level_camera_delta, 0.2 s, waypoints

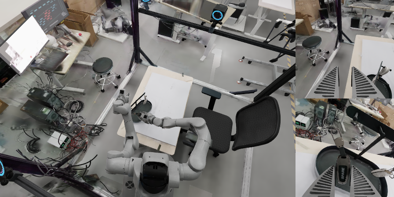R -49 1420 649, -55 65 52, 38 -36 85, 41. L -179 1230 782, 8 64 76, 99 0 -11, 35. Camera 1500, 2 86 51, 100 -2 0

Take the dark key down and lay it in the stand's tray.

R501497514502489483459 L500500500500500500501
